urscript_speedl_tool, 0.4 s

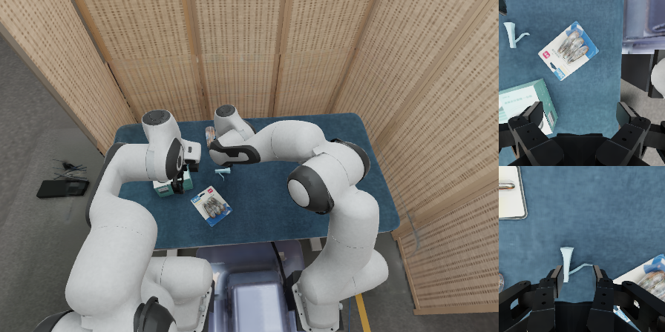R -68 998 626, -1 100 0, 16 0 -99, 35. L -216 825 432, 1 100 -2, 3 -3 -100, 85. Camera 1140, 2 86 52, 100 -3 0

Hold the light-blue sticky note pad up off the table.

speedl(in_tool([-0.007, -0.008, 0.077, -0.01, 0.01, -0.03]), a=5) # right
rq_move(151) # right
speedl(in_tool([0.000, 0.000, 0.000, 0.00, 0.00, 0.00]), a=5) # left
rq_move(0) # left
